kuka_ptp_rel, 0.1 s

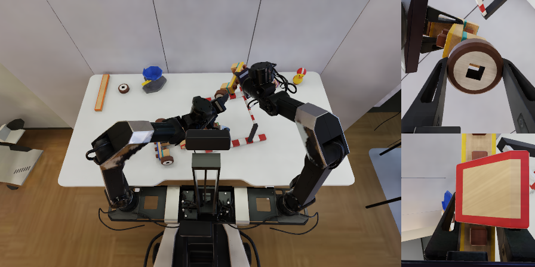R joints 28 103 -72 -5 -4 75, 422 -115 213, 82 36 -45, -27 -44 -86, 31. L joints -58 107 -65 -24 24 123, 323 -47 211, 82 -51 -26, 18 66 -73, 52. Camera -173 1 859, 47 3 -88, 3 -100 -2

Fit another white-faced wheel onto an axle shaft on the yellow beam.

R: GRIP(0.0)
L: PTP_REL {A1 0.20, A2 0.17, A3 -0.30, A4 0.12, A5 -0.20, A6 0.07}
L: GRIP(11.2)
